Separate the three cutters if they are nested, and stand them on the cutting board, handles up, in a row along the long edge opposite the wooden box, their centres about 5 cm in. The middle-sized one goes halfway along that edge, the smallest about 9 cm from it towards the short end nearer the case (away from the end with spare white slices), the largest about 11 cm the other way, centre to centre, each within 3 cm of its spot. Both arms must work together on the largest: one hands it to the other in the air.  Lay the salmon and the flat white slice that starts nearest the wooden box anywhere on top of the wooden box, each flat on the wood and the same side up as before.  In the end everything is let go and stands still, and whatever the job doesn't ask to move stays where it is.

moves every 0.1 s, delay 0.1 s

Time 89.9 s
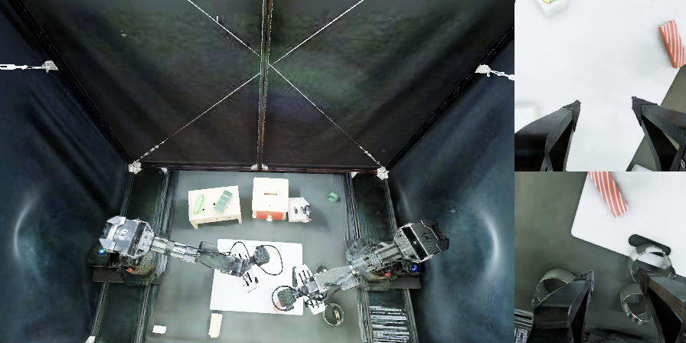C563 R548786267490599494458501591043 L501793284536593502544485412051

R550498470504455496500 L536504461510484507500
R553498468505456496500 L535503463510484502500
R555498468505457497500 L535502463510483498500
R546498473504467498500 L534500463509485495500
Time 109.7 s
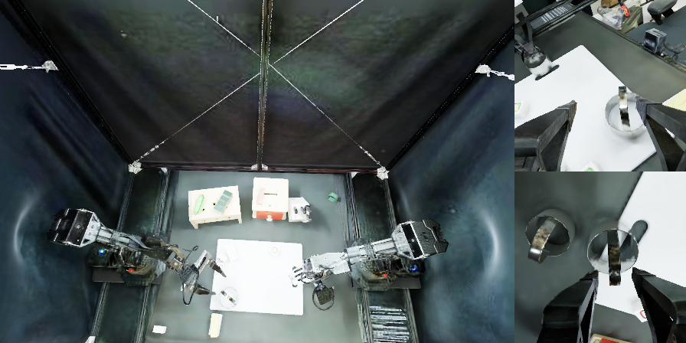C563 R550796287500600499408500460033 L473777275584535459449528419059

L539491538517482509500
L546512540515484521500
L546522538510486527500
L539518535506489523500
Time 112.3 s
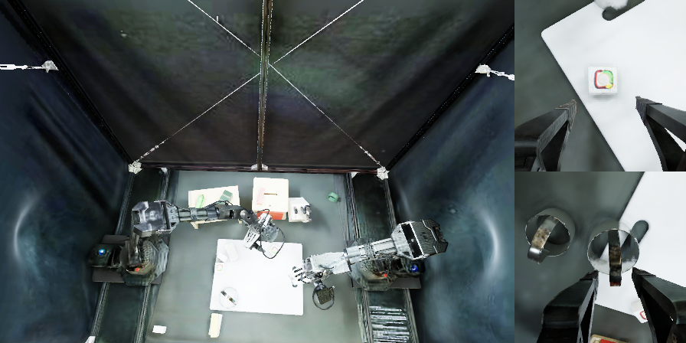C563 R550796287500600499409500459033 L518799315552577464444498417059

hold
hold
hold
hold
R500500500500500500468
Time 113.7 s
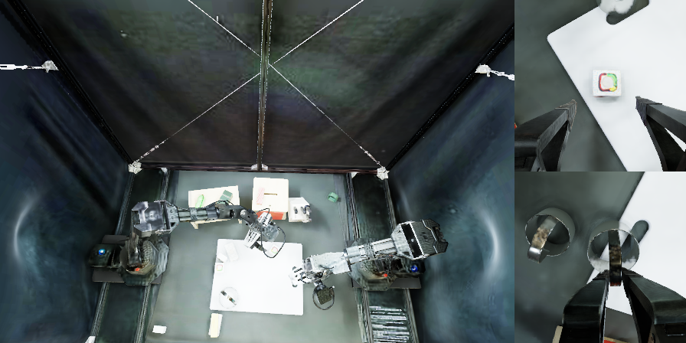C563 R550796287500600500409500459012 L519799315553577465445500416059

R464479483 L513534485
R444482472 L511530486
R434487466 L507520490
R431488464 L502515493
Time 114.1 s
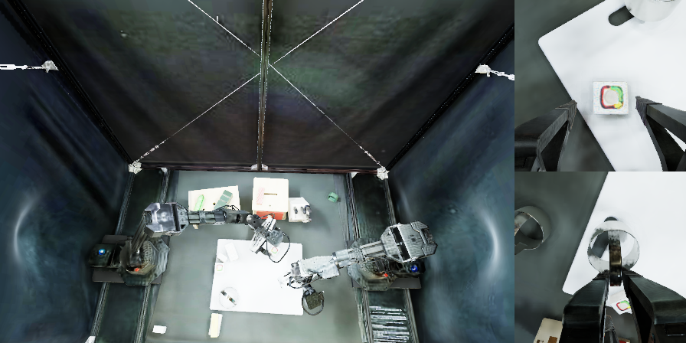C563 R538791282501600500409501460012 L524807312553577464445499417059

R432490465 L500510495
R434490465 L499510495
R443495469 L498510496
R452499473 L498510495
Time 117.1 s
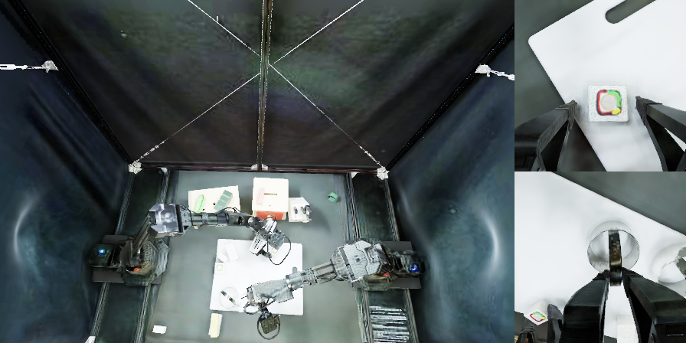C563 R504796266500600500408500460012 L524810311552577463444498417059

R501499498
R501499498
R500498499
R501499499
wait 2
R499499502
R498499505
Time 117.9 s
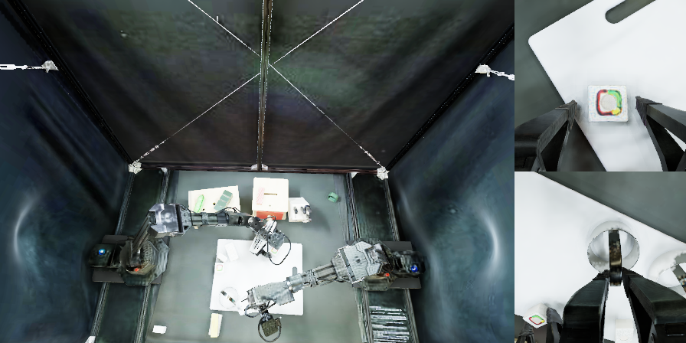C563 R505796264500600499409500459012 L524810311552577463444498417059

R498499505
R499499505
R498498504
R498498504
R499499504
R499499503
R499499503
R499499503500500500522 L500500499500501500460
R499499501500500501522 L500500500501501500460
R500499497500499501516 L500499501500500499460
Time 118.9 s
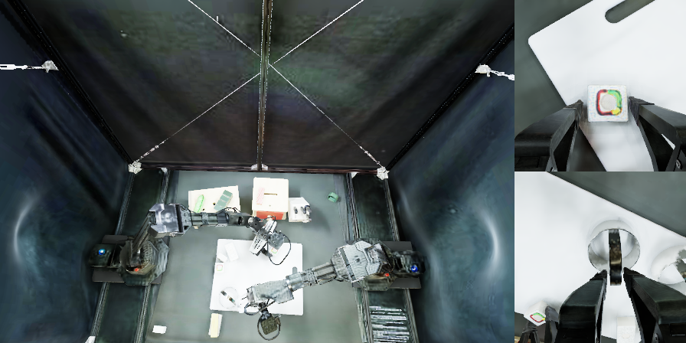C563 R505796266500600500409500460023 L524810311552577463444498417042

R501499496 L500499500500500499462
R501499498 L500499500500500500462
R501499497 L500499500500500500462
R501499497
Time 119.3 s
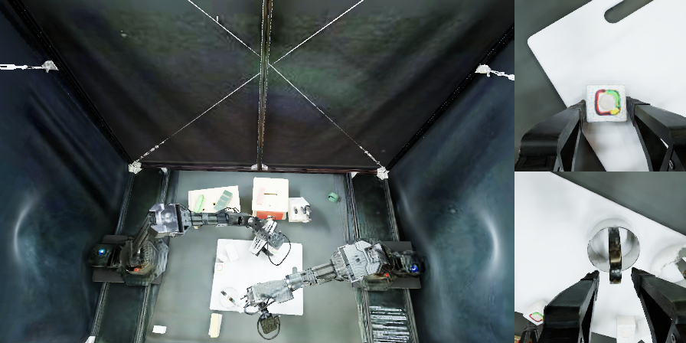C563 R504796266500600500409500460032 L524810311552577463443499418038

R505483499500501500500
R508466500 L501498500
R527462508500507501511 L501482502500499500490
R545466515499511502511 L500467502500498500490
R559483520499515501506 L503445517501491499490
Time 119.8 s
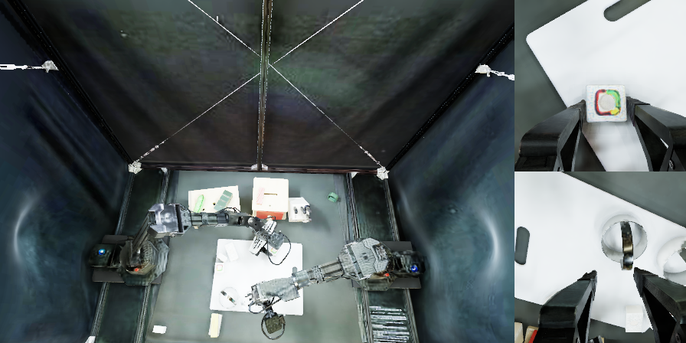C563 R511787267501600500407501464039 L523809311550578463444497417038

R564496523500518500500 L507427533502485497490
R567504525500520500500 L509431555502480496490
R569506526500521500500 L507443572502477496490
R569507527500521500500 L507455583502475496490
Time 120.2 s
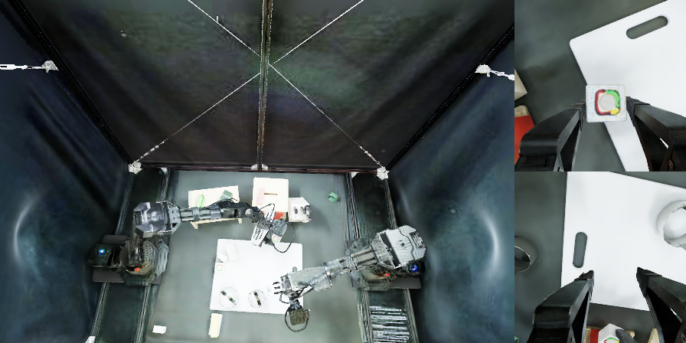C563 R534784274499600500401499484042 L524791322555579473460496408038

R569509528500521499500 L507459585502475496490
R568509527500519499500 L506467577502481497490
R567510526500517498500 L506476569502486497490
R552510520500513498500 L504496546501492499490
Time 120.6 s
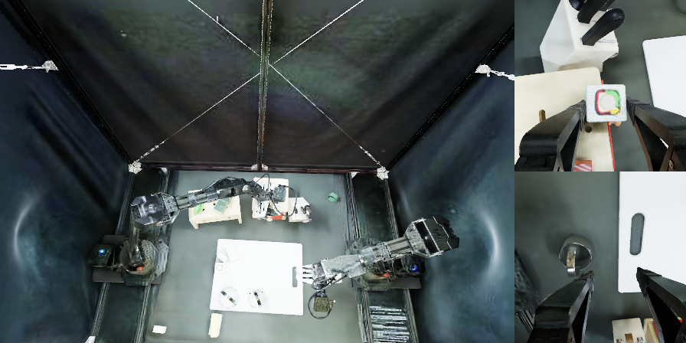C563 R558785283498600500400498508042 L525780349562578490487498401038

R538509515500509498500 L504508527501496499490
R521508508501505497500 L503511512
R509506505501503497500 L505509504
R503506502501502497500 L504504503
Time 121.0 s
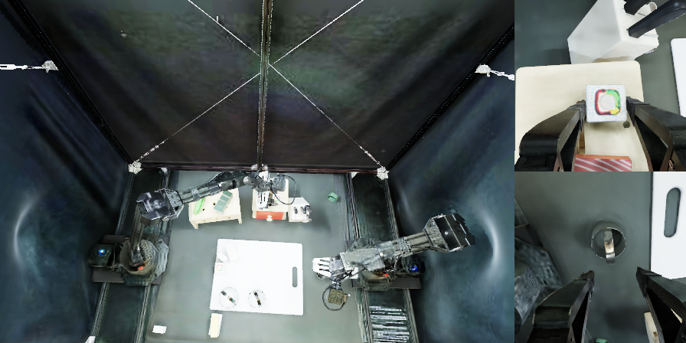C563 R570786287497600500401497516042 L526783358562578494492499400038

R502505502501502497500 L502503501
R502505502500502497500 L501502501
R501505502500502497500
R501505501
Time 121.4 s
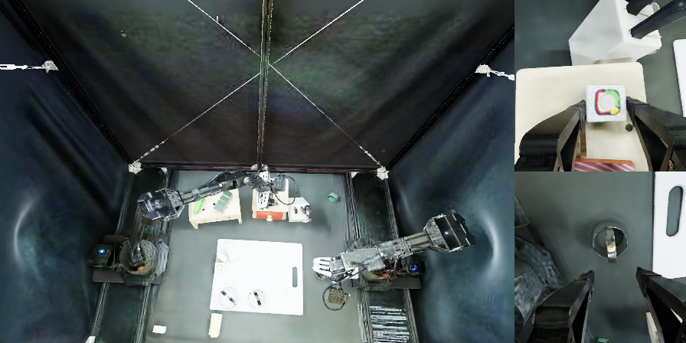C563 R571786288498600500401498517042 L526784359563578494492499400038

R501503501
R500502500
hold
hold
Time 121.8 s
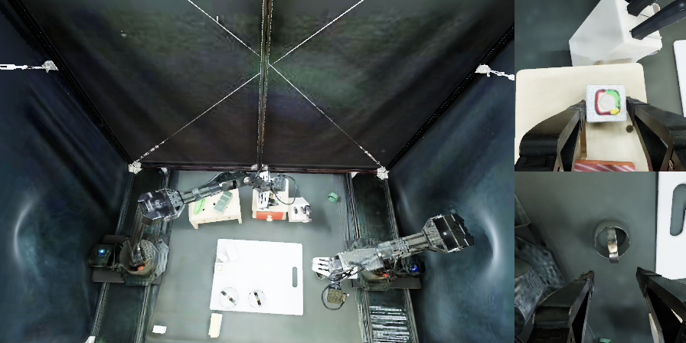C563 R571787288500600500402500518042 L526784359563577494492499400038

hold
hold
R500506501500498500490 L499501501500500500516
R499511502500497500490 L499501501500500500516
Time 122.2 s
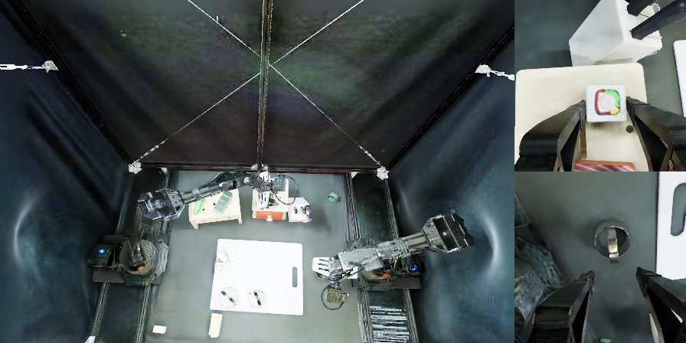C563 R571788288500600500402500518040 L526784359563577494492499400039

R499520503500495500494 L493486500500500500514
R499526504500494500500 L487471498
R499525504500495501500 L467460492
R499522504 L452453485
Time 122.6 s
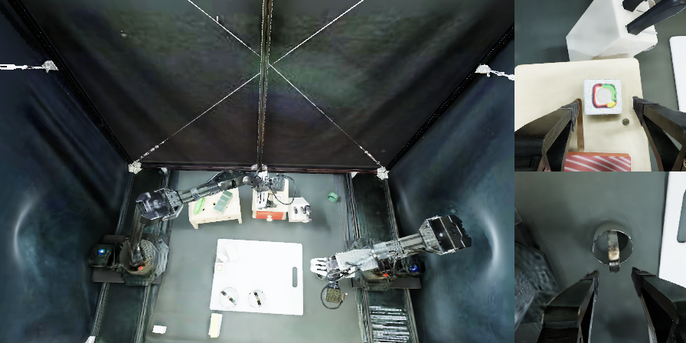C563 R571795289500600500401500513033 L523781357562578493491498400053

R500513502 L444457480
R500506501 L443464478
L457473482
L469482487
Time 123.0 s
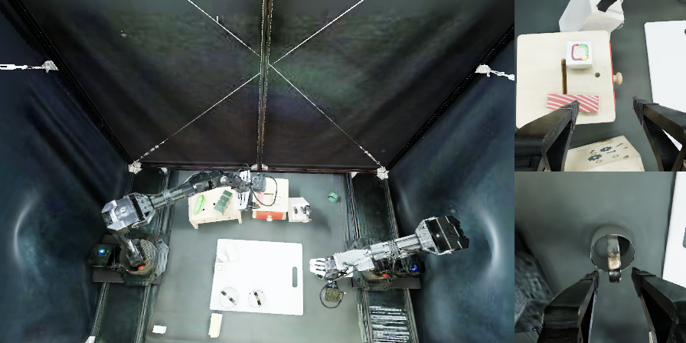C563 R571799290500600500401500512033 L505768351562578494492498400053

L484491493
L493495497
L497496499
L498496499
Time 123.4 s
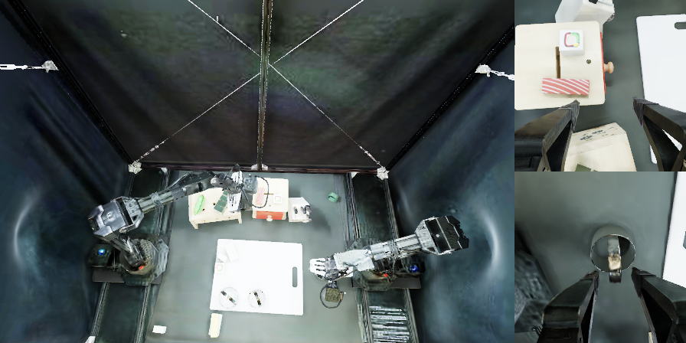C563 R571799290500600500401500512033 L500766349563578494492498400053

L499496499
L499497500
L499497500
L499498500
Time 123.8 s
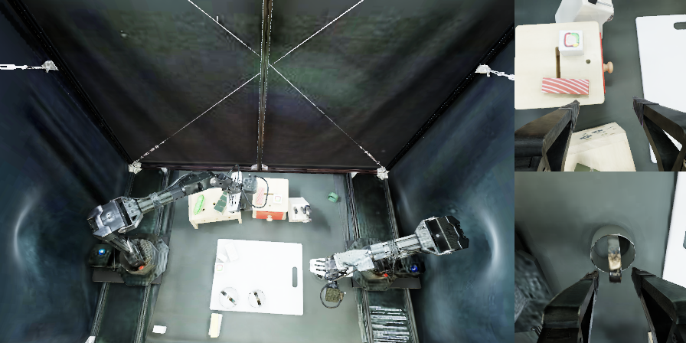C563 R571799290500600500401500511033 L500765348563578494492499400053

hold
hold
hold
R499500500500500500468
R500500500500500500468
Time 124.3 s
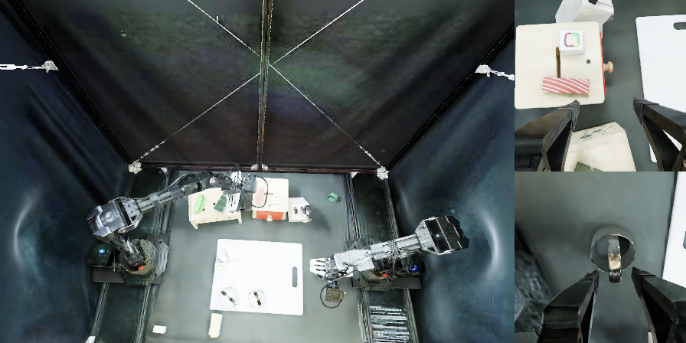C563 R571799290500600500401500511026 L499765349563577494492499400053

R499499500500500500482
R500500500500500500490
R500499500500500500490
R499499500500500500490
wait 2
R494489496
R488479493
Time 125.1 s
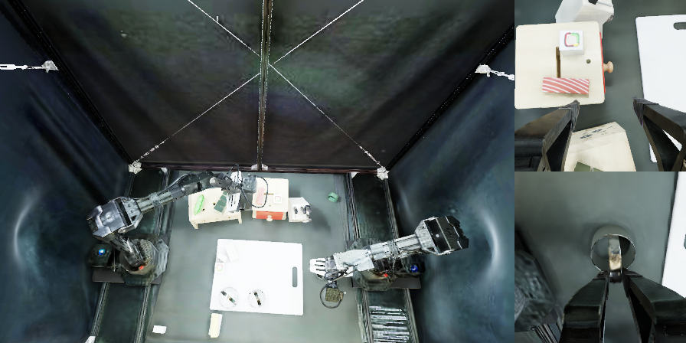C563 R571799290500600500401500511012 L499765349563577494492499400053

R467478480
R449482468
R438486460
R437488459
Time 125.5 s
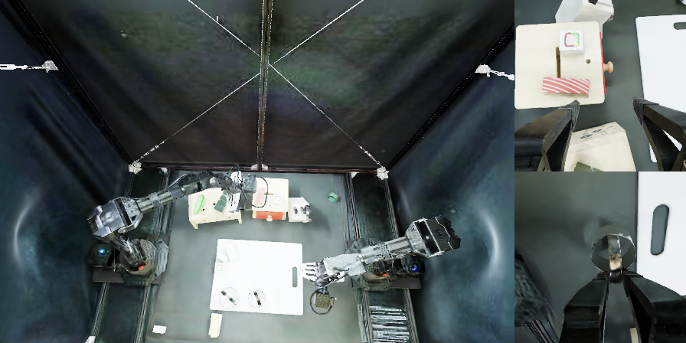C563 R558793283501600500401501512012 L499765349563577494492499400053

R435489458
R436490458
R445495464
R454500469
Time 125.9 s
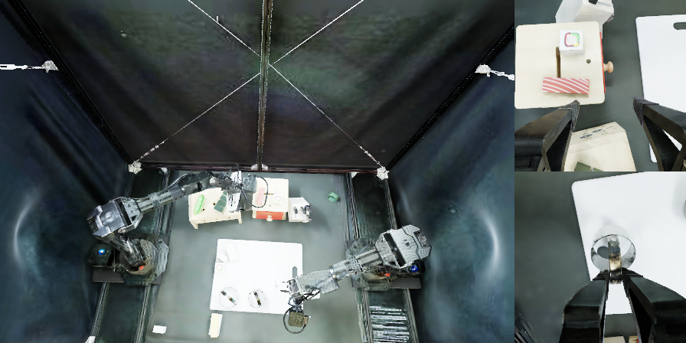C563 R536791270501600501401501511012 L499765349563577494492499400053

R472507480
R486511487
R494509492
R495506493499500503490
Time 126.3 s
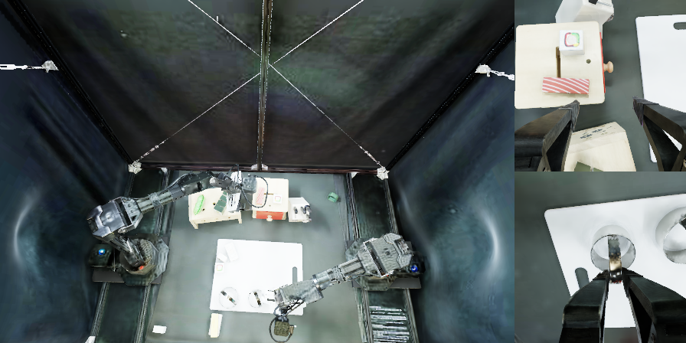C563 R528796265502600501401502511012 L499765349563578494492499400053

R498501494
R500498495
R501498496
R501498496
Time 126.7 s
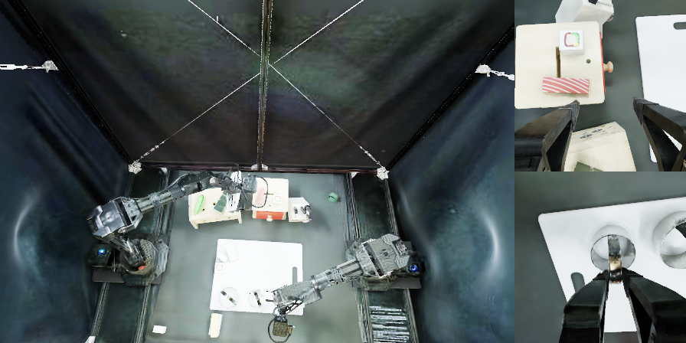C563 R526797265501600501401501511012 L499765349563578494492499400053

R501498496
R501498496
R501498496
R501498496
R501497496
R501498496
R501498497
R502498496
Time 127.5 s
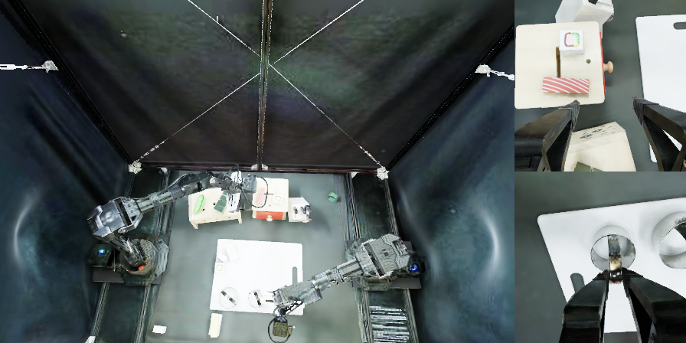C563 R526797265500600501401500512012 L499765349563578494492499400053

R501498497
R501498497
R500498500
R499498502500501500522
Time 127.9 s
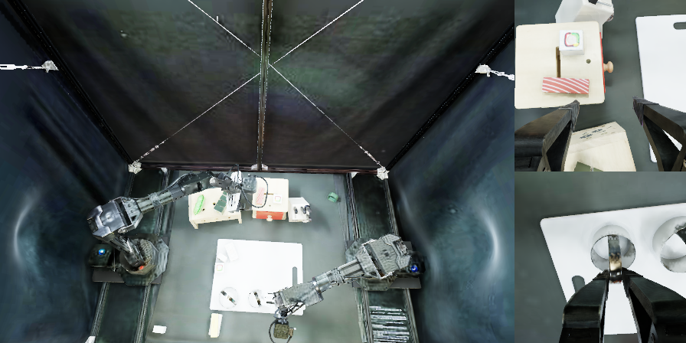C563 R527797263500600500401500511012 L499765349563578494492499400053

R499497503500501500522
R499499503500501500516
R498499502
R498499502
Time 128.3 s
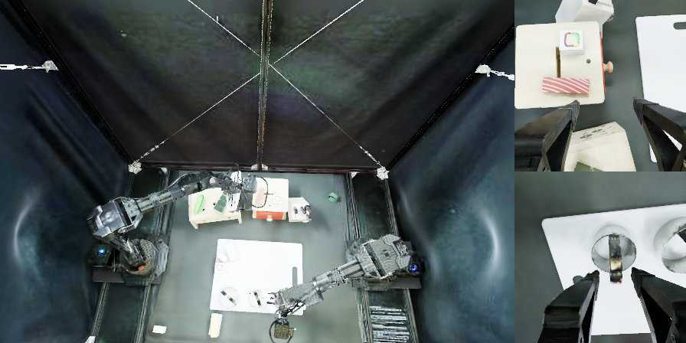C563 R527797263500600500401500511032 L499765349563578494492499400053

R499498501
R499499501
R504485503
R509472505
R528465511
R545467517
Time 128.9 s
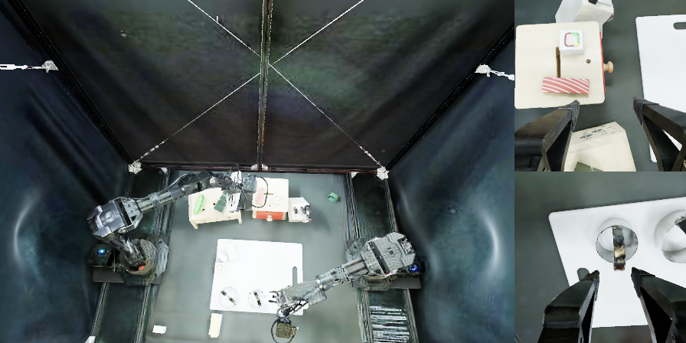C563 R530791264500600500401500511032 L499765349563578494492499400053

R554472519
R556477520
R543485515
R530491510
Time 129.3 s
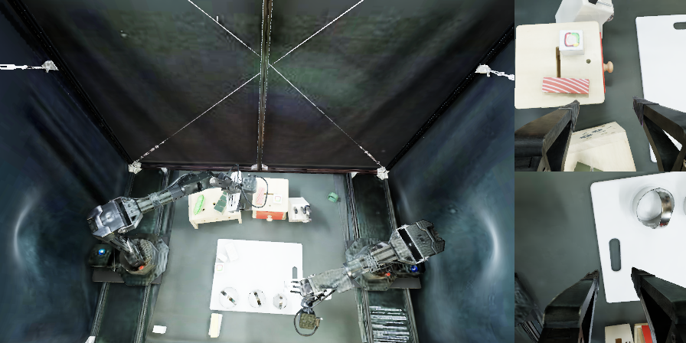C563 R547780271498600500401498512032 L499765349563578494492499400053

R516499505
R508503503
R504505501
R502505500
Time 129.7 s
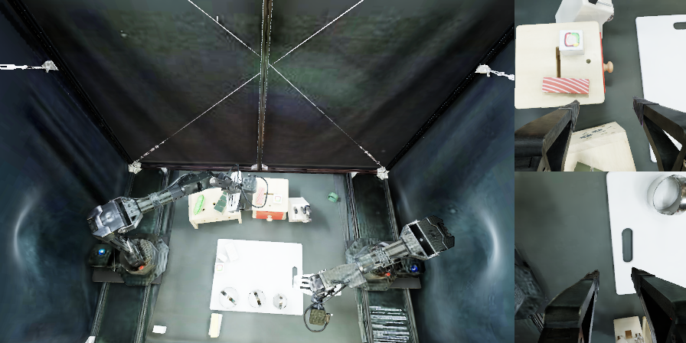C563 R552778273498600500401498512032 L499765349563578494492499400053

R501505500
R502505500
R501504500
R501504499
R501503500
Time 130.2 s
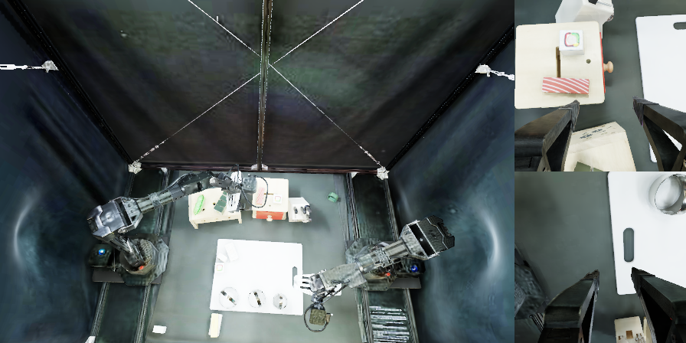C563 R552778273499600500401499512032 L499765349563578494492499400053

hold
hold
hold
hold
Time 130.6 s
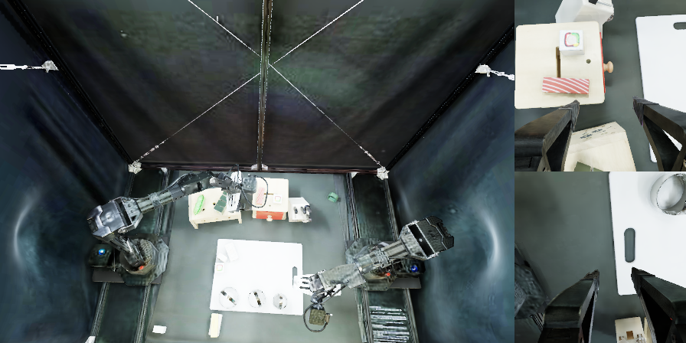C563 R552779273499600500401499512032 L499765349563578494492499400053

hold
hold
hold
hold
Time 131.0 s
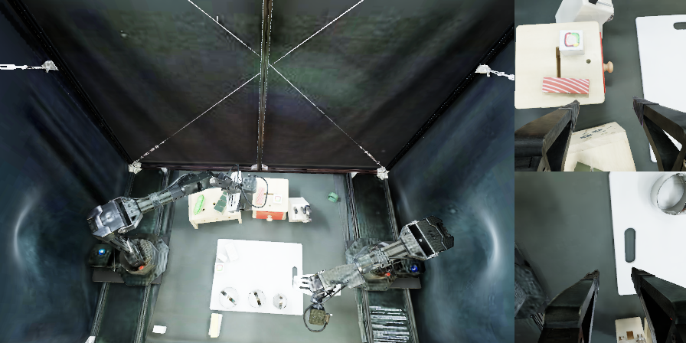C563 R552779273500600500401500512032 L499765349563578494492499400053

hold
hold
hold
hold
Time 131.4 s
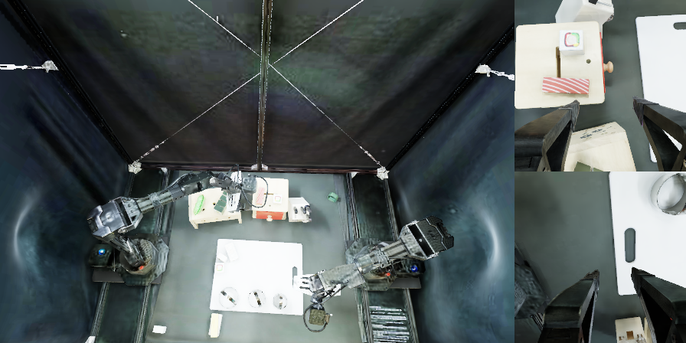C563 R552779273500600500401500512032 L499765349563578494492499400053

hold
hold
hold
hold
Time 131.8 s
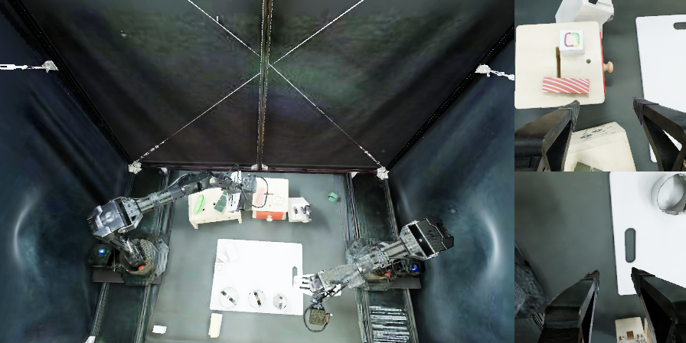C563 R552779273500600500401500512032 L499765349563578494492499400053

done
